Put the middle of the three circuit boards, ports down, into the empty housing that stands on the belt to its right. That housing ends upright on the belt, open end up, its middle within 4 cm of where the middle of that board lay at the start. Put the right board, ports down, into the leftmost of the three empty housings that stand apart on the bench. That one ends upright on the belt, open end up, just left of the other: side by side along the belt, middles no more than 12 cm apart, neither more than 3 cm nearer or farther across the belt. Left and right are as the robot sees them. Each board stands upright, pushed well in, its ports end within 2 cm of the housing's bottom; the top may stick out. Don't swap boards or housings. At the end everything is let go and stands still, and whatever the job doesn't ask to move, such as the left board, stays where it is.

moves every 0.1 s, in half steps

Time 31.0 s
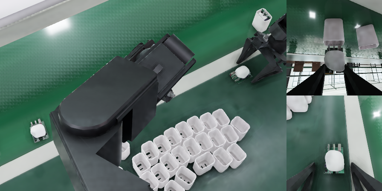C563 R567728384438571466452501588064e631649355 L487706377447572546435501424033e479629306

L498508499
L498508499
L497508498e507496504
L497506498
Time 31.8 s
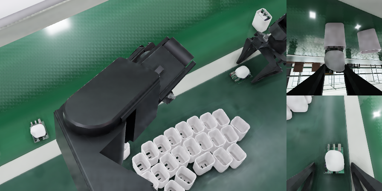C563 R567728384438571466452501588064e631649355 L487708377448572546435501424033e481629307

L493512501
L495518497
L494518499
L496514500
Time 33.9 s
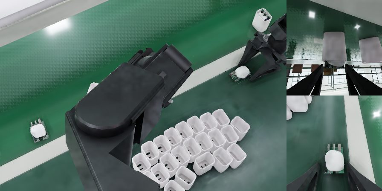C563 R567728384438571466452501588041e631649355 L486715378447571546435501424048e484633308

R500500500500500500476 L502500501500500500518
R500500500500500500492 L504502497
R500500500500500500492
R500500500500500500492
hold
L500488500
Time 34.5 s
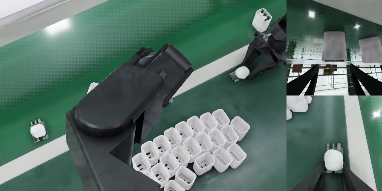C563 R567728384438571466452501588033e631649355 L486715378447571545435500424057e483632308

L500474500
R499486502 L488448489500506500500
R498474503 L466424479501510498500
R473444503507494504490 L427424455502534497500
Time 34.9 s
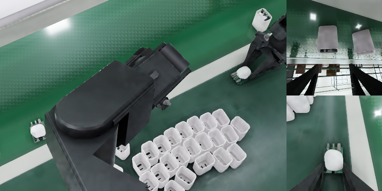C563 R568726383440572465452502588033e632648355 L484707374452573549429501430057e475626304

R448418503515490510490 L410444432500560496500
R408408497538472526490 L397468401494570503500
R391420490559456533490 L404484394492570502500
R387436474564448529490 L417490401490566501500e399448382
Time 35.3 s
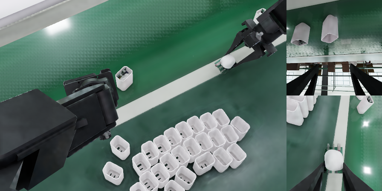C563 R552713384435572476438469572033e635646355 L465701360483573566403499475057e451608285

R387448465563446526490 L416492408492558502500e412470378
R385458464565448523490 L416494421495542497500
R383464460564448520490 L421494436496540503500
R373464452564444517490 L431482468502530505500e465496430
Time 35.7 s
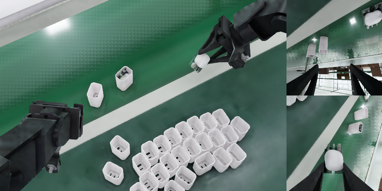C563 R537707383432572488428438531033e632645356 L456702344508577564401502511057e439604268

R373466452565446515490 L431486475500518504500e471508438
R377470457565448511490 L446486486
R380476456565448506490 L464498491
R377476457564448504490 L485496498e487520470
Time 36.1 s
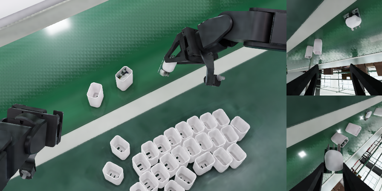C563 R515703378430572499431433471033e619643360 L447700340512577563402500518057e435605259

R379476458565450502490 L493496501e486528467
R382482464567450498490 L489496499504494497500
R386486466566450493490 L488494500
R393490475563456489490 L494490506
